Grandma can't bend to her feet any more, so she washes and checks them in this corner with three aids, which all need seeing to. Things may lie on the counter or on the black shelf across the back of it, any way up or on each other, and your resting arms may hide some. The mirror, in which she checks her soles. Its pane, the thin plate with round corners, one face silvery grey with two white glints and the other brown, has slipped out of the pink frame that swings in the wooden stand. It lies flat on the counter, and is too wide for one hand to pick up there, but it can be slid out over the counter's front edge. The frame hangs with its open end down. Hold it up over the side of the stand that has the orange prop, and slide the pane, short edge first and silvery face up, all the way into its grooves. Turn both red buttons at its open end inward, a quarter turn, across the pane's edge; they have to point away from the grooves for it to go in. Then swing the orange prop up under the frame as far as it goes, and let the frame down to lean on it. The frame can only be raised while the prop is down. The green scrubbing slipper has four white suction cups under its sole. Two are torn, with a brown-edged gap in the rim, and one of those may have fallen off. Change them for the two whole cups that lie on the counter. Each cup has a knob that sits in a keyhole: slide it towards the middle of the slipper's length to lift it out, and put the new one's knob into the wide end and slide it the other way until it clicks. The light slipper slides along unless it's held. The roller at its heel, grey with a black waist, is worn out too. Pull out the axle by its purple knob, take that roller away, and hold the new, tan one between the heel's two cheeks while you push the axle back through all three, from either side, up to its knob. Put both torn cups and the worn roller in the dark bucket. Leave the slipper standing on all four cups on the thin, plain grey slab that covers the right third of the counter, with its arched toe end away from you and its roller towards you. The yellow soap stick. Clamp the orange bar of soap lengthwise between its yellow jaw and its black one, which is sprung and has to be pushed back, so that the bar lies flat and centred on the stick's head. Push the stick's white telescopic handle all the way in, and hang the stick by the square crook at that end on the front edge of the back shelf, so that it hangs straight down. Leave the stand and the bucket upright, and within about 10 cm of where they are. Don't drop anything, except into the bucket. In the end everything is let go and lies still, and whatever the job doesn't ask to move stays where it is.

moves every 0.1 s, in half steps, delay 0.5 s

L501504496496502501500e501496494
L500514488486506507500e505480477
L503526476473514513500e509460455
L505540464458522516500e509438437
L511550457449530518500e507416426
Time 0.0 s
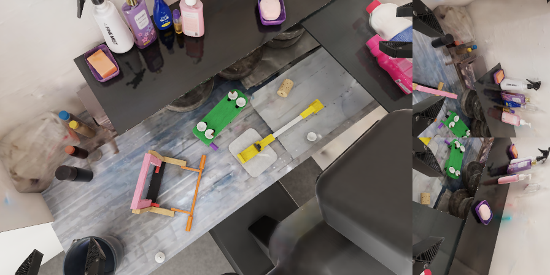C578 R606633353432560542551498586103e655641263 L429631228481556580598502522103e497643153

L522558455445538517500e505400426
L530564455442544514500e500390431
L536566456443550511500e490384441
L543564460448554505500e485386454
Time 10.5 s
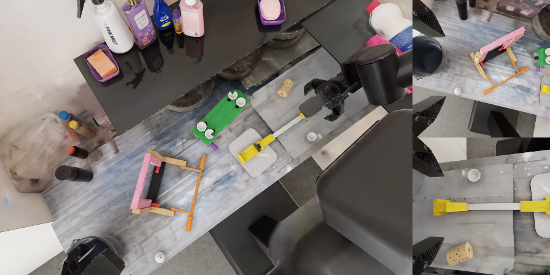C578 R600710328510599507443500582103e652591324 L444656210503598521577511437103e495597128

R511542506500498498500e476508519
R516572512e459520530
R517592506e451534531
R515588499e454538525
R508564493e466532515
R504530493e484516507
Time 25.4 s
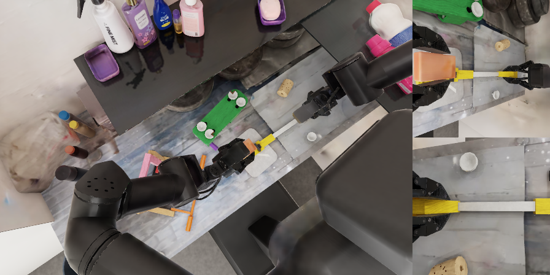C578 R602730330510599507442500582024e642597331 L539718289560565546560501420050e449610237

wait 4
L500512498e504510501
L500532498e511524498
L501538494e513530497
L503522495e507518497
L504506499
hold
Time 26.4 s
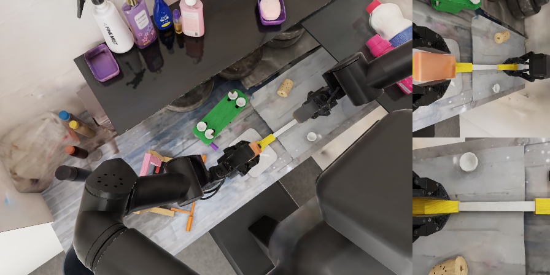C578 R602730330510599507442500582024e642597331 L543720288562564545558500418050e451613239

hold
hold
R493496494
R484494488
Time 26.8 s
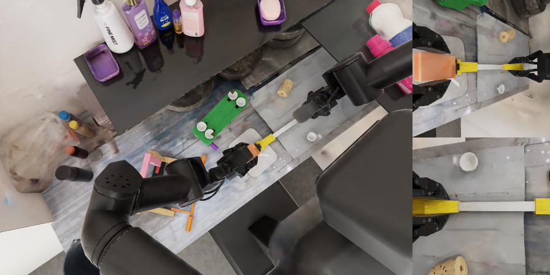C578 R602730330510599507442500582024e642597331 L542725288562565544558500419050e453617238

R473494484
R467498481
R466498479
R462498478
R464498478
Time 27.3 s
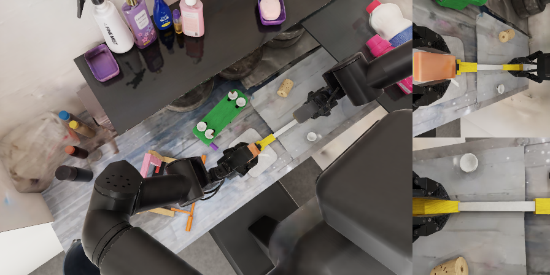C578 R602730330510599507443500582024e641598331 L543725288562565544558500419050e453617238

R464498478
R464498476
R460500475
R460500475
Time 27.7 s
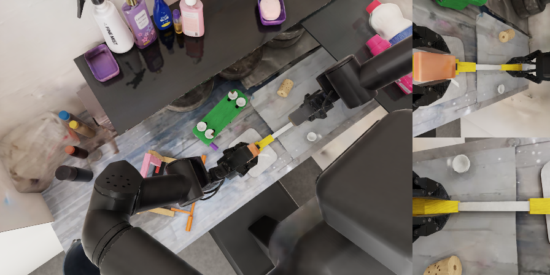C578 R598730327511599507443500582024e638599332 L542725288562565544558500418050e453617238

R464498476
R466498477
R464498476
R462498476
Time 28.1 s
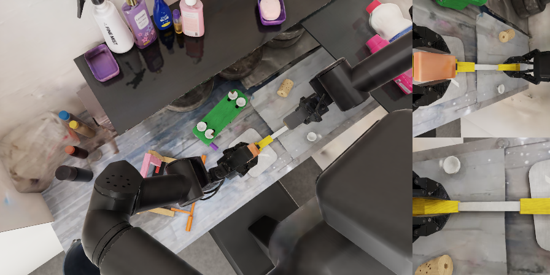C578 R594730324511599508443500582024e634602334 L542725288562565544558500418050e453617238

R461498473
R462500476
R464500476
R464498476
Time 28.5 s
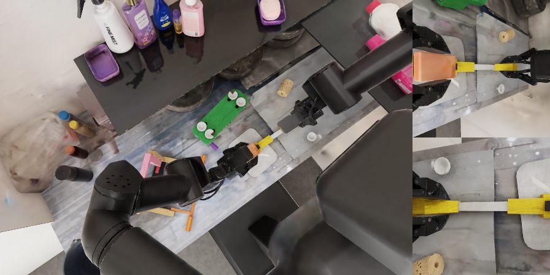C578 R589730321511599508443500582024e629605335 L542725288562565544558500418050e453617238

R463498474
R461498473
R464498476
R466498477e466508505
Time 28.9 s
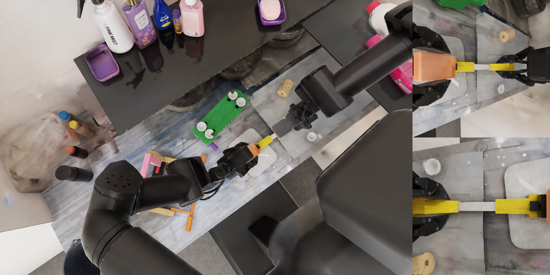C578 R584730317511599508443500582024e625608335 L543725288562565544558500418050e453617238

R468500477e464506505
R467498481
R469498481
R471498484
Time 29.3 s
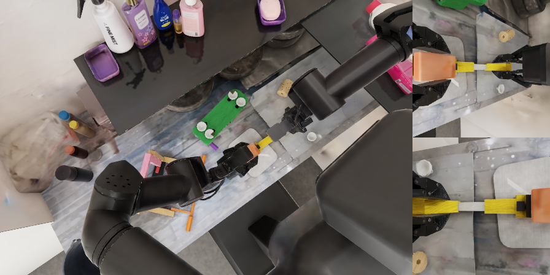C578 R580729314511599508443500582024e621611335 L543725288562565544558500418050e453617238

R473498484
R475498484
R475498484e473496504
R476498487e470492506
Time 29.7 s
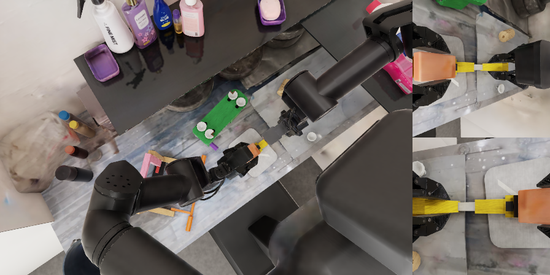C578 R576730311511599508443500582024e616613336 L543725288562565544558500418050e453617238

R477498491
R478500489
R480500490
R482498490
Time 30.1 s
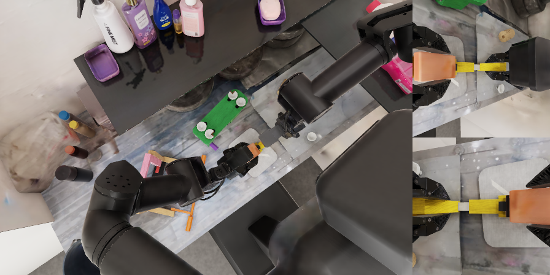C578 R574730309511599508443500582024e613614335 L543725288562565544558500418050e453617238

R483498492e476492505
R483498492e474488507
R485498495
R485498493
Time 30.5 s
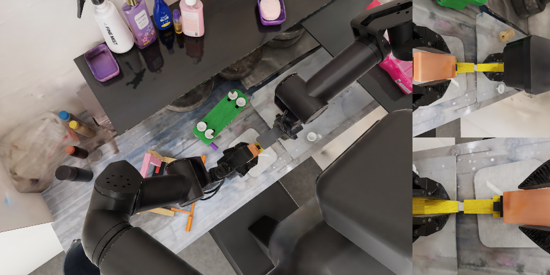C578 R572730308511599507443500582024e610614336 L543725288562565544558500418050e453617238

R483500492
R483500492
R483498492e479494504
R485498493e479490504
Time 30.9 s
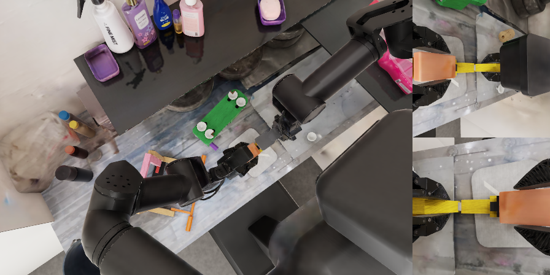C578 R571730307511599507443500582024e607613337 L543725288562565544558500418050e453617238

R485498495
R485500493
R485500493
R483500492
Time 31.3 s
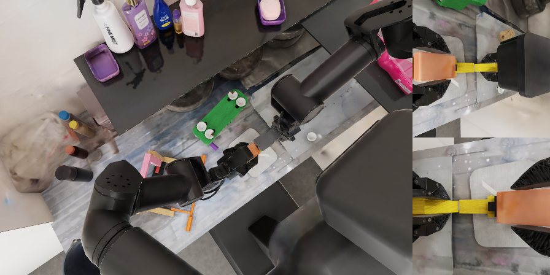C578 R570730307511599507443500582024e606613337 L543725288562565544558500418050e453617238

R483498492
R483498492e481492502
R485498493e483492503
R487498495
